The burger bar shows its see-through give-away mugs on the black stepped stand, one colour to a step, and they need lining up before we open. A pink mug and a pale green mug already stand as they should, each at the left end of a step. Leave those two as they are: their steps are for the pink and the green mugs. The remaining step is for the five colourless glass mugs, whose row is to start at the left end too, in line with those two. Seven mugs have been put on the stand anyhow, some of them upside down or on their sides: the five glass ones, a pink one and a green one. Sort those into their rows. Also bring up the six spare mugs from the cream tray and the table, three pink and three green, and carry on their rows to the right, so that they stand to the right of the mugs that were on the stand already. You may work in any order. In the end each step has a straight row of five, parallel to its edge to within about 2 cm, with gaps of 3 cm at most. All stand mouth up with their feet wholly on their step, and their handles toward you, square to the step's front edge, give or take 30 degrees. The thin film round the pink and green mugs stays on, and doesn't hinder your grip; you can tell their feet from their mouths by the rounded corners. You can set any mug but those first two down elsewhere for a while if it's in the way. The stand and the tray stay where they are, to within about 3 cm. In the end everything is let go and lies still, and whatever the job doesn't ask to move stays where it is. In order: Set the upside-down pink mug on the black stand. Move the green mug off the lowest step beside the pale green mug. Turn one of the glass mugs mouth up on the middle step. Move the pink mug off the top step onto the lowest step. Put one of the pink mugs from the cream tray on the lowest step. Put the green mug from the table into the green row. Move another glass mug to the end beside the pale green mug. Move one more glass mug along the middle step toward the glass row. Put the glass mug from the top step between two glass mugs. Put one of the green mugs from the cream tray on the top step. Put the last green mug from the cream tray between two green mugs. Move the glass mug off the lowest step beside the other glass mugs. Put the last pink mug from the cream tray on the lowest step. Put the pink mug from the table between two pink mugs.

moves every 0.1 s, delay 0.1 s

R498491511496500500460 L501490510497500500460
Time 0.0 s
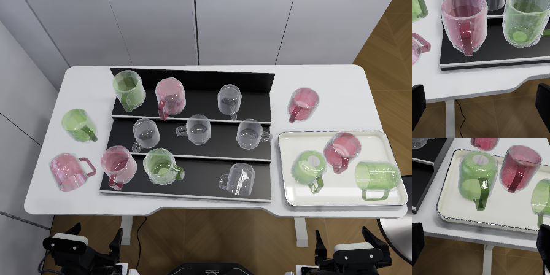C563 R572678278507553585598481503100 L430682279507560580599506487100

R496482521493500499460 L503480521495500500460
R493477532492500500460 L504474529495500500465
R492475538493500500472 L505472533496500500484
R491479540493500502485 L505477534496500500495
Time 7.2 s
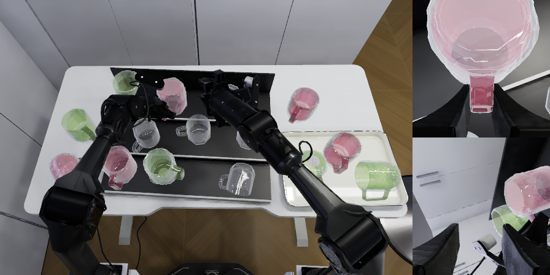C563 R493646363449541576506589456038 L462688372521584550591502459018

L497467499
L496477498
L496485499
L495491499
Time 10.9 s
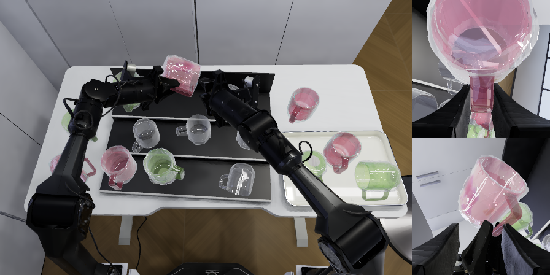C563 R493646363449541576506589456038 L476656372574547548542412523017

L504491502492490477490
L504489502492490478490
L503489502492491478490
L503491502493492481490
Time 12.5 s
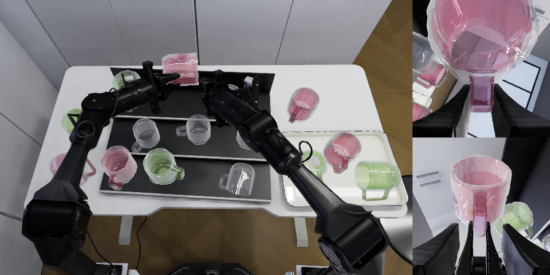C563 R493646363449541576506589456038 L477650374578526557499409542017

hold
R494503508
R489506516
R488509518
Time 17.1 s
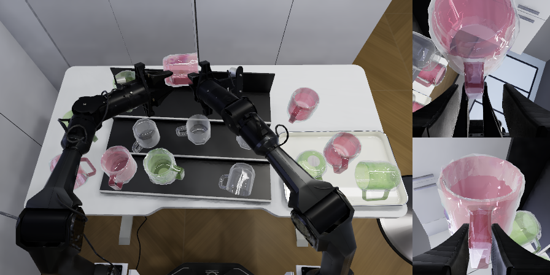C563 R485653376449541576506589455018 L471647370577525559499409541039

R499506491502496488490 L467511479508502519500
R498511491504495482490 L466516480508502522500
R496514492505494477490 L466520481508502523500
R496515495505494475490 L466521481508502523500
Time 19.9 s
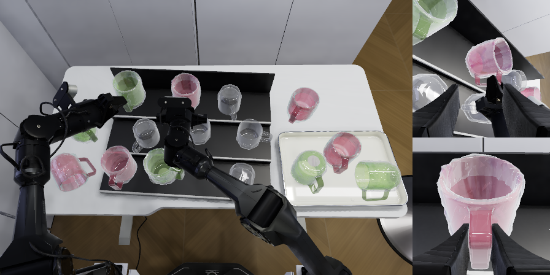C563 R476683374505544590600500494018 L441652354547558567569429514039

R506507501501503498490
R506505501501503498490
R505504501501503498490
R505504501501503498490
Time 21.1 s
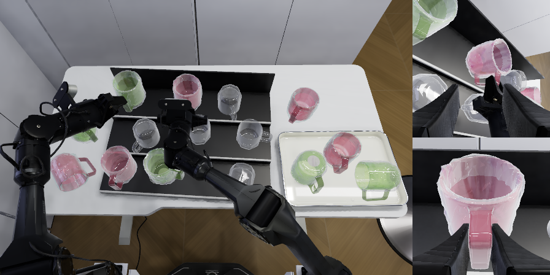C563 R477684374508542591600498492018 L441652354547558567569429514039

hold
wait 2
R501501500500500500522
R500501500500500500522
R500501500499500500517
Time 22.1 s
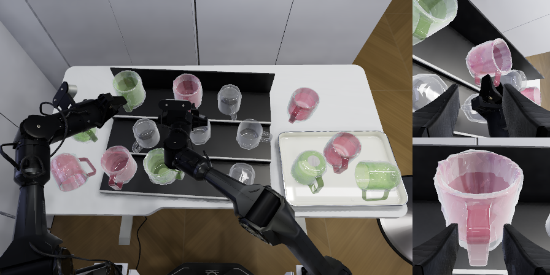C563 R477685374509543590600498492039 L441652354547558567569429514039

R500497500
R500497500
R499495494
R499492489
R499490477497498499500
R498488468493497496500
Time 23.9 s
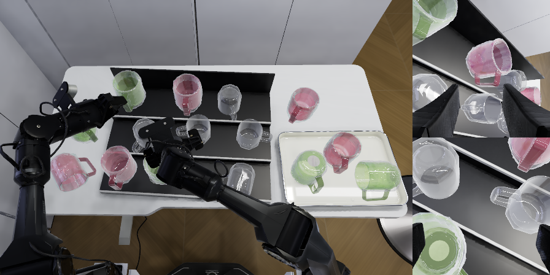C563 R469678336487578561591486538099 L441652354547558567569429514039

R494503475491483499500
R495502479492484499500
R496501484494486500500
R497500488495487501500
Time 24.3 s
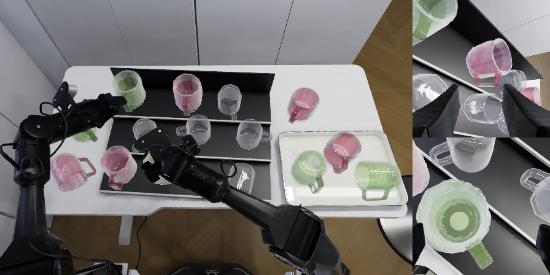C563 R467679327478585548582489557099 L441652354547558567569429514039

R497500490496489502500
R496499491497490503500
R495500493498490503500
R494500494498490504500
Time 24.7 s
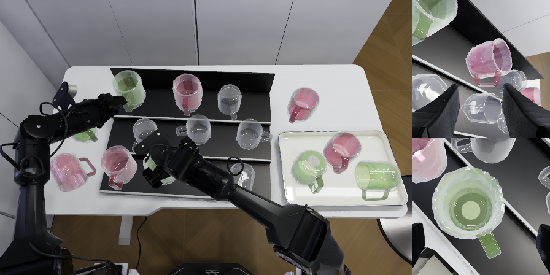C563 R466679323471587539573493568099 L441652354547558567569429514039

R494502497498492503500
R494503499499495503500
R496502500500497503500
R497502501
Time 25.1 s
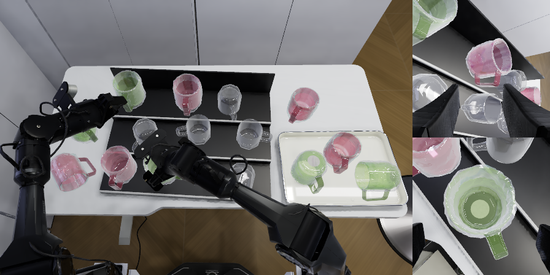C563 R465680322467587536568496573099 L441652354547558567569429514039

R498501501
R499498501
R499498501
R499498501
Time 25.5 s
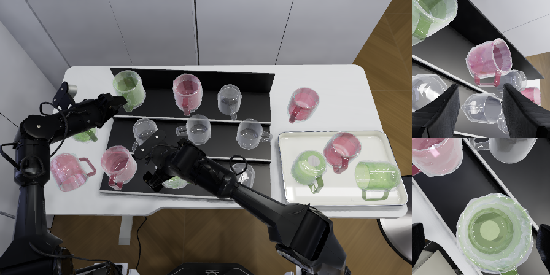C563 R464681322466587535567496574099 L441652354547558567569429514039

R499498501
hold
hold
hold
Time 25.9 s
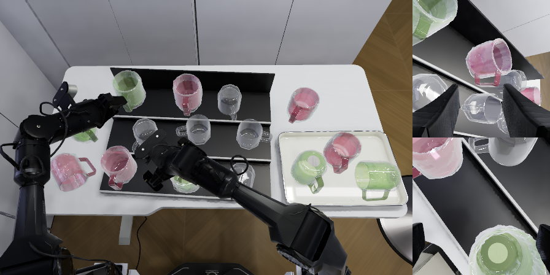C563 R464680322465587536567497574099 L441652354547558567569429514039

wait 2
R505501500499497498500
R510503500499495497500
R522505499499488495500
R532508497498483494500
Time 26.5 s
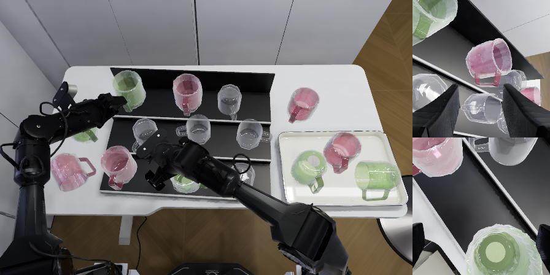C563 R467681322465587533563496577099 L441652354547558567569429514039

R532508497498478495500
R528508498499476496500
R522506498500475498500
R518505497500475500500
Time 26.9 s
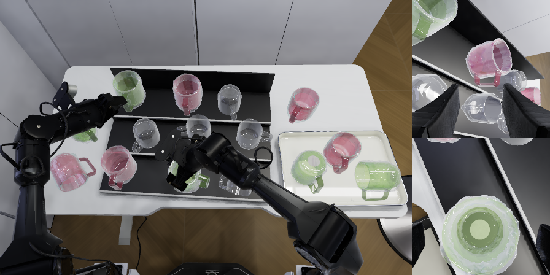C563 R477683322462589524545496589099 L441652354547558567569429514039

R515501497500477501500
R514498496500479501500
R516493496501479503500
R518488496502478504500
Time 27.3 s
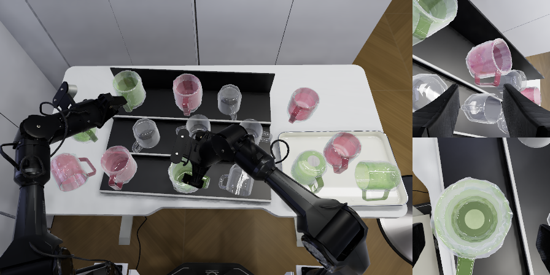C563 R482682323455588515522495597099 L441652354547558567569429514039

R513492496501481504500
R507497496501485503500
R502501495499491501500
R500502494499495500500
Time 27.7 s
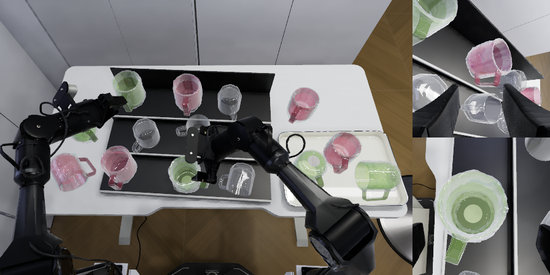C563 R487679323448585509505492600099 L441652354547558567569429514039

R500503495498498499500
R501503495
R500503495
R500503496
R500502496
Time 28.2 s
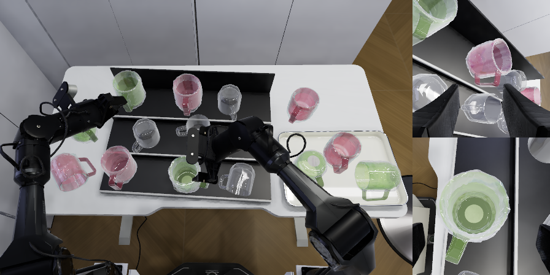C563 R487679323448585508503492600099 L441652354547558567569429514039

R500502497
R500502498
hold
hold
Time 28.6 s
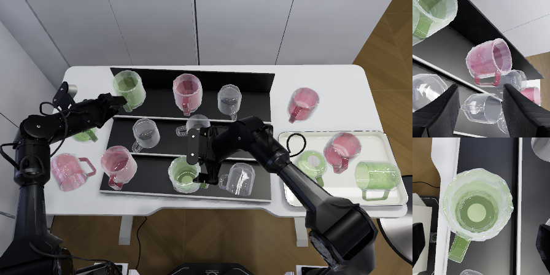C563 R487679322448585507502493600099 L441652354547558567569429514039

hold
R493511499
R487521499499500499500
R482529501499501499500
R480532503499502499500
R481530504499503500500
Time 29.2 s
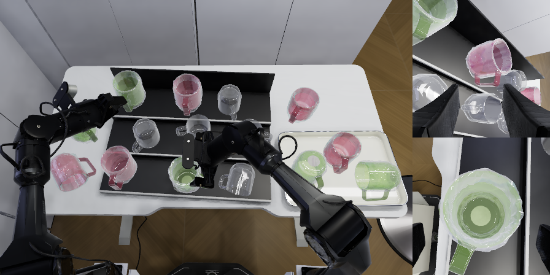C563 R483687321450587504501496600099 L441652354547558567569429514039

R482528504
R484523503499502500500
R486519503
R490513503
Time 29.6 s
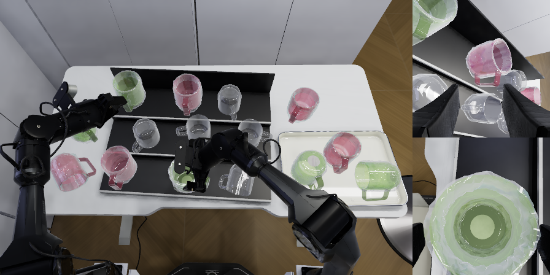C563 R478696321451587503502498600099 L441652354547558567569429514039

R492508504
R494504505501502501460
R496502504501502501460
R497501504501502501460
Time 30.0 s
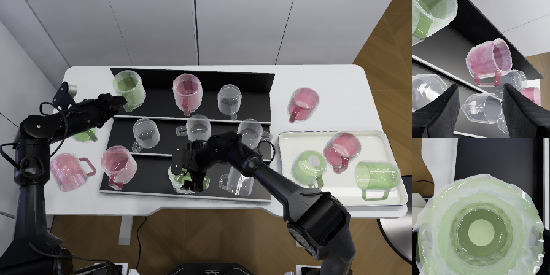C563 R477698321451587503503498600086 L441652354547558567569429514039

R497501504501501501460
R497501503501501501460
R498501503
R498495503
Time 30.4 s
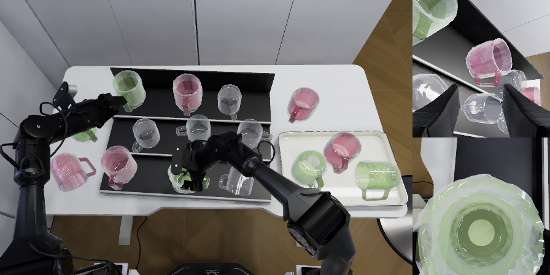C563 R477698321451587503503498600086 L441652354547558567569429514039

R499489502
R499478501
R500467500
R501464500
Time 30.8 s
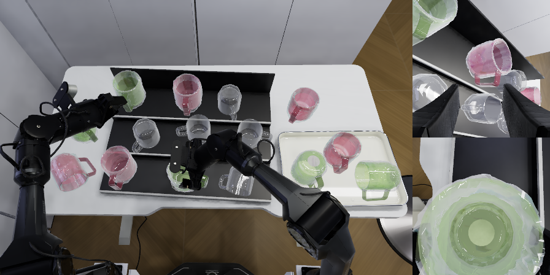C563 R476694322450587504505499600086 L441652354547558567569429514039

R503466499
R503475499
R503483499
R503488499
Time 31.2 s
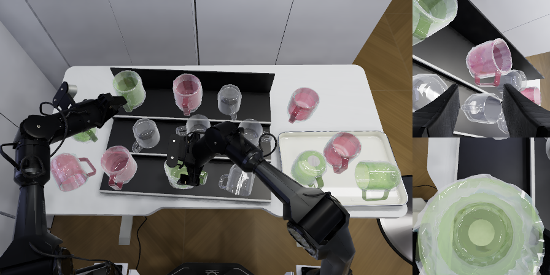C563 R475688322451587503505499600086 L441652354547558567569429514039

R503489499
R503489499
R502491500
R501493500
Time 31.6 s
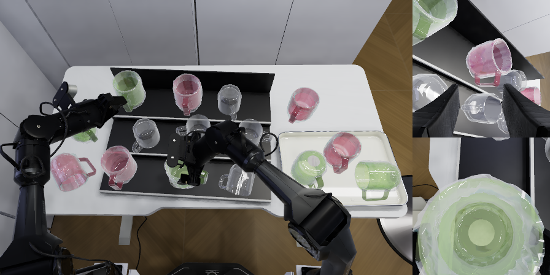C563 R476687322451587503504499600086 L441652354547558567569429514039

R500497500
hold
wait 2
R500496502501502500490 L503500495499502504500
R500491504501503501490 L505499489497503509500
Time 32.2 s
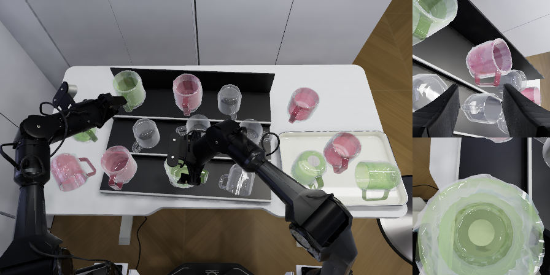C563 R476685322451587504504498600086 L441652353547558566569429514039

R500480513503510504490 L508497480496504516500
R499471521505515507490 L510496474496505520500
R499476518505513506490 L507497480497503515500
R499475525506515508490 L507497480499503516500
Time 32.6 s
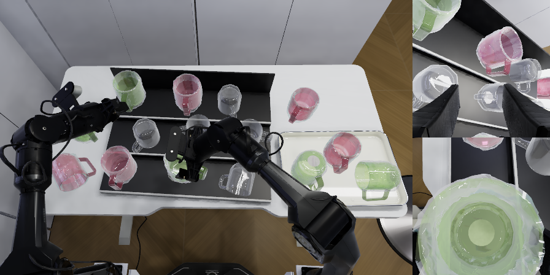C563 R476680324449585511514495599086 L443651347539567563581442513039

R499473531506517510490 L509497477500503518500
R500479527505514509490 L508498481500503514500
R501476531506515510490 L509498480502503515500
R501474535506517512490 L512499479504505517500
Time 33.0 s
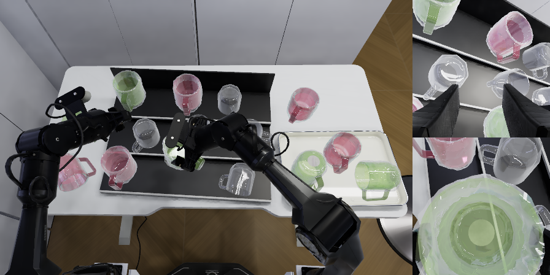C563 R475672332444579525530492595086 L446650340528573562591459508039

R500479529505513510490 L510500483503504514500
R500476532505515512490 L510503485504505515500
R500474535505517513490 L513505485505507517500
R499472538503521515490 L516507485506509520500
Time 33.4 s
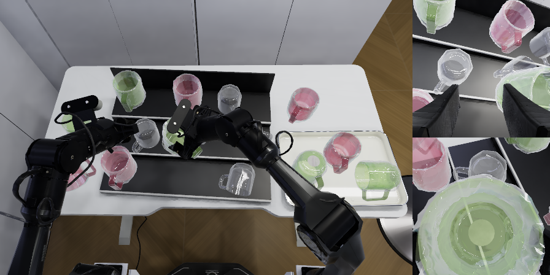C563 R475666340441573535544492590086 L449650333520574564596473500039

R498473539501523515490 L515506487506509521500
R494480535497523514490 L515506491507509522500
R492487530494522513490 L515506493508509522500
R489492524491521512490 L513506494510509521500
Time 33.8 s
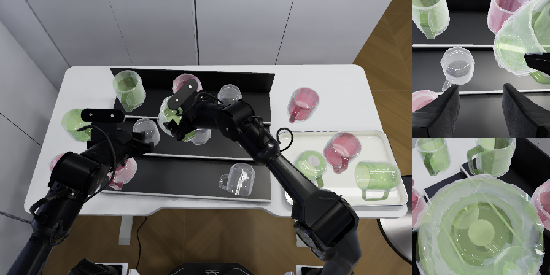C563 R474656351442563551567502574086 L456652328510572568599501485039

R487494519490521512490 L512505495511508521500
R487497513489521511490 L510504497512507520500
R488500510489521510490 L509502499514507520500
R489503508489521510490 L506503499515506519500
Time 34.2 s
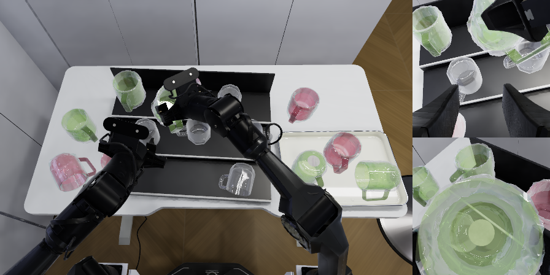C563 R470653356447562558582520554086 L459653326502563578594525477039

R490504508490521511490 L505502499517505518500
R491504507491520512490 L505502500518505517500
R492504507492520512490 L505500500519505516500
R492505505494518513490 L505501501520506514500
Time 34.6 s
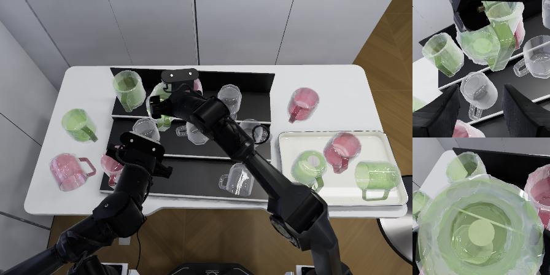C563 R467653357452562562588534534086 L461654326498549587587544477039

R492507504496517513490 L506501501520507512500
R492508502498512512490 L506502504515507509500
R493505500501509511490 L506502506510506506500
R495499500502504507490 L506501504505504503500
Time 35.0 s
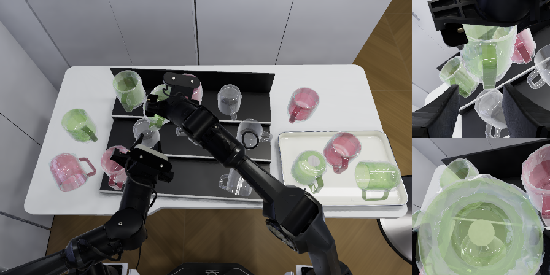C563 R465657358457561567588546514086 L462655327499531595579559482039

R496495501503501505490 L504502502503502501500
R497494501503500502490 L502503501
R498495502503499502490 L501504500
R498496502503499501490 L501504500
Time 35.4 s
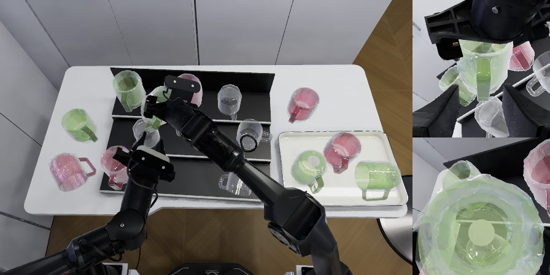C563 R465657357456559568586550512086 L463654328501527596578559482039

R498496502503499501490 L501505500
R499497501 L501503500
L501502500
L501502500
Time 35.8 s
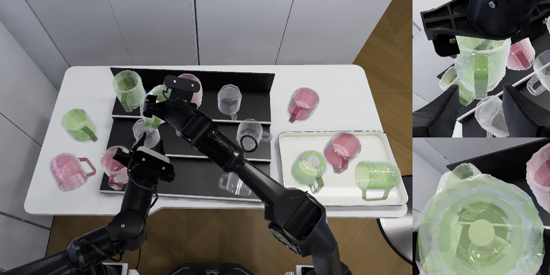C563 R464656357455557569585551513086 L463655328501527596578560482039

hold
hold
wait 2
L501502510
L501505519
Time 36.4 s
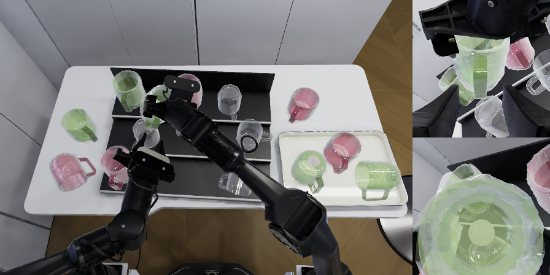C563 R464656357455557569585551514086 L462656328501527596578560482039

L501505523
L502503522
L502501519
L502499517
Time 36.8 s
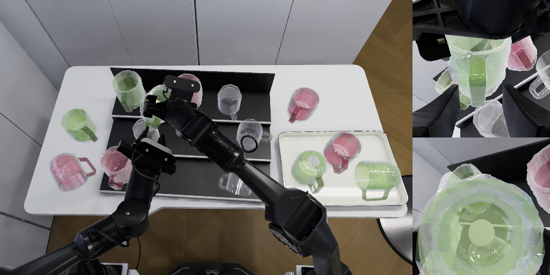C563 R464656357455557569585550514086 L463659335501528596577561481039

L502498514
L501497512
L501497510
L501496509
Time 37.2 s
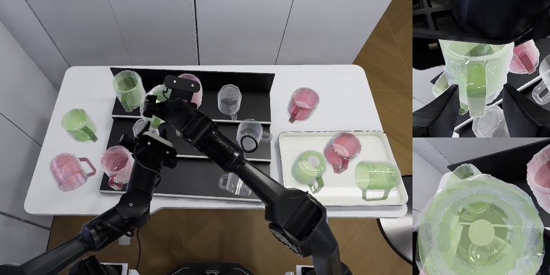C563 R464656357455557569585550514086 L463660338502528596577561481039

L501496508
L501496508
L500496508
L500496508
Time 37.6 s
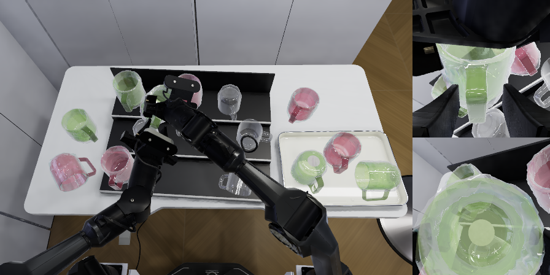C563 R464656357455557569585550514086 L463660341502528596577561481039

L501496506501500499461
L501495504501500499461
L501495503501500499477
L502496502501500500483
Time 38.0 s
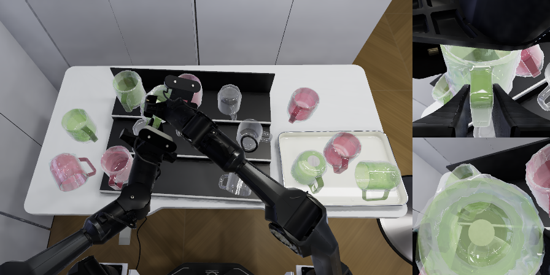C563 R464656358456557569585550513086 L463660342501528596577561481018

L503496502501500500483
L503496502501500500483
L501497502
L500497501
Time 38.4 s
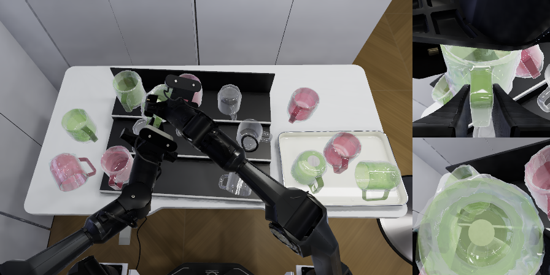C563 R465656358456557570585550513086 L463660342501528596577561481018

L500498500
hold
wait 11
R499501500500500500515
R499501500500500500515
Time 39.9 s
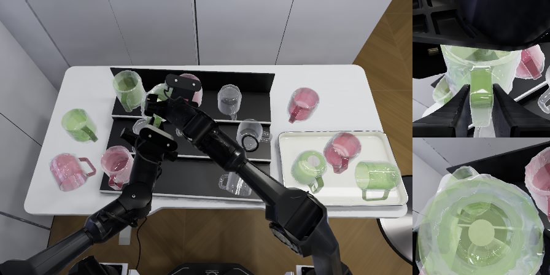C563 R465655358456556570585550514088 L463660343501527596577561482018

R499501500499500500512
R502501502
R503502503
R502503503
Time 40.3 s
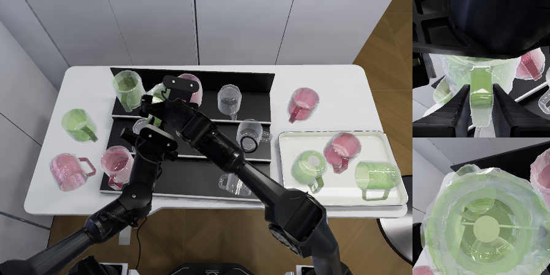C563 R463655357454556569585550515099 L463659343501527596577561482018

R503503502
R503502502
R505499498
R508497494
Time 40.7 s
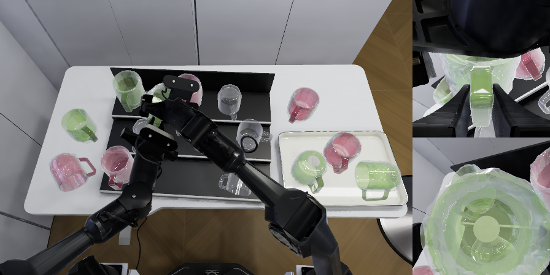C563 R463655357454556569585551515099 L463659343501527596577561482018

R514490484
R519483476
R524481475497499502500
R527482478494497504500
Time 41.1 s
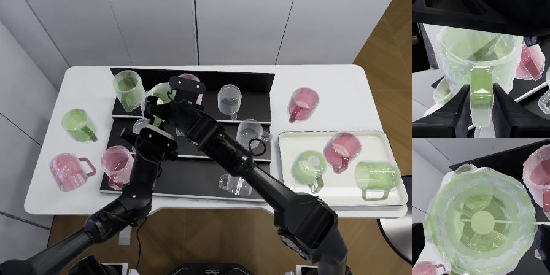C563 R468651353455556569585551514099 L463659343501527596577561482018

R527489488489495509500 L498500501499499498490
R528496500486494513500 L497500502498498496490
R529499509487494516500 L494503514497495490490
R527498512489495519500 L490504526496491485490
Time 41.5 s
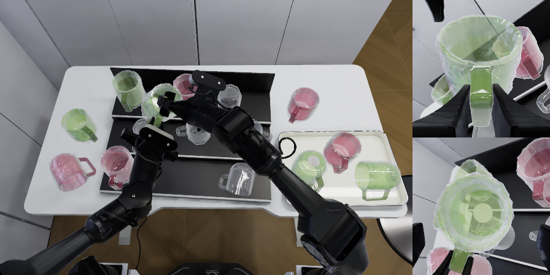C563 R477646350445558560578562511099 L463660343501528596579559482018

R527495515492498522460 L488508533496489481490
R527492517495501523460 L487511534496488480490
R527488518498505523460 L490515531497488479490
R526485518499507522467 L493518529497487479490
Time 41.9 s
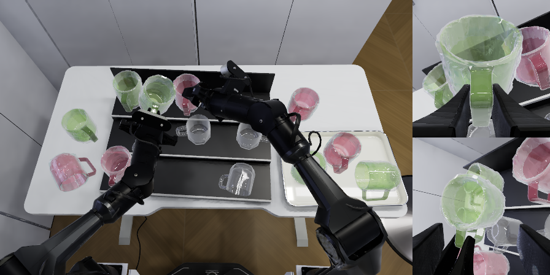C563 R489645356430547554558582504052 L460664355494535594591541491018

R524481516500510521481 L496521529497487479490
R524478514500512521494 L497522530498487479490
R522477514500514520500 L499521530499488481490
R522478515499515520500 L500519530499489482490
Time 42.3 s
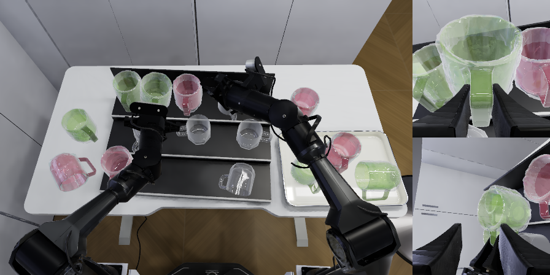C563 R495640361428532562540592499033 L460671363489540591597523502018

R515485513499511514500 L500514526500491486490
R508492510499507508500 L500512523500492489490
R503497505499504503500 L499510518500494491490
R501500502 L499509515500495492490
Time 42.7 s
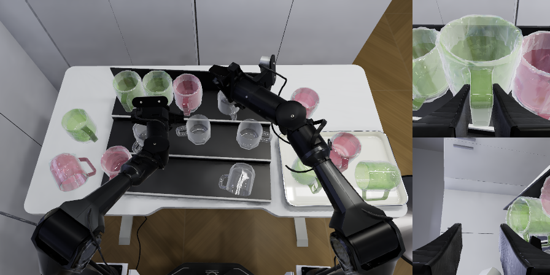C563 R500635365432521570524597494033 L461678372486544589599509512018

L498507512501496494490
L498506510501496495490
L498505507501497496490
L499503506501498497490
